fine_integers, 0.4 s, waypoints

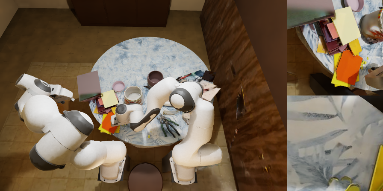R 248 175 50, -2 2 -100, -24 97 2, 11. L 313 525 307, 0 -47 -88, -2 -88 47, 78. Camera -106 29 1221, 46 1 -89, 2 -100 0
24796,17491,4993,3716,-31018,-284,1074,31276,52537,30665,26496,-256,34,7800

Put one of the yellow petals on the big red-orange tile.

24765,26229,5924,3780,-31097,-43,667,31277,52535,30669,26495,-257,36,7800
